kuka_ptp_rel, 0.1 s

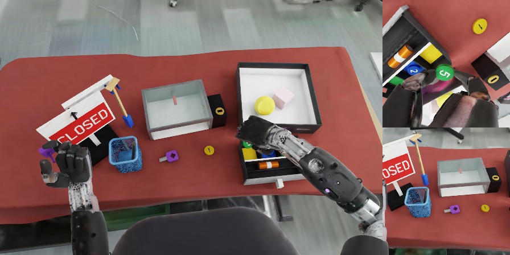R joints -29 -49 29 -105 60 -15 47, 371 -214 91, 33 -3 -94, 64 74 21, 29, tips 19 9 142, 21 65 145, 4 36 88, -12 31 84, -31 31 83. L joints -12 -5 11 -97 86 12 -44, 335 271 278, -3 24 97, 100 -8 5, 23, tips 14 21 140, 13 68 145, 15 37 84, 30 31 80, 47 27 75. Camera 98 -6 766, 46 -7 -89, -16 -99 -1

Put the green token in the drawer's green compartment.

R: PTP_REL {A1 5.30, A2 -1.15, A3 -5.45, A4 1.31, A5 4.66, A6 -4.60, A7 1.05}
R: GRIP(18.7)
L: GRIP(28.3)
